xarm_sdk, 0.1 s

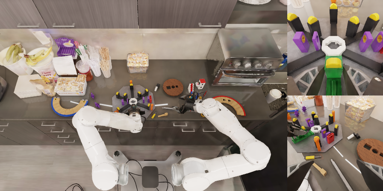R 471 -190 175, 48 62 -62, 79 -61 0, 78. L 490 108 46, 74 9 -66, 12 -99 0, 28. Camera -111 26 1234, 51 1 -86, 1 -100 -1
right.set_servo_cartesian([471.1, -189.7, 175.2, -179.7, -52.0, 51.9])
right.set_gripper_position(850)
left.set_servo_cartesian([490.2, 108.0, 46.2, -179.6, -48.4, 6.7])
left.set_gripper_position(306)

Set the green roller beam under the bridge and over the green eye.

right.set_servo_cartesian([471.0, -189.6, 175.2, -179.7, -52.0, 51.9])
left.set_servo_cartesian([490.0, 107.9, 46.0, -179.5, -48.9, 6.7])
left.set_gripper_position(0)
